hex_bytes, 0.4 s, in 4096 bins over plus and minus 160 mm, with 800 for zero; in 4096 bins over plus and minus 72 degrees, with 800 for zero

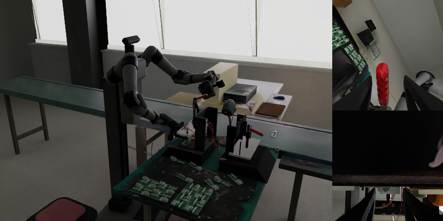R 133 765 1628, 75 51 -43, 50 -2 86, 34. L 212 486 1594, -39 11 -92, -49 -87 11, 40. Camera 864, 0 34 94, 100 0 0

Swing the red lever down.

81A7CB6AB7F77FF7F69ED80080782980C801801A22
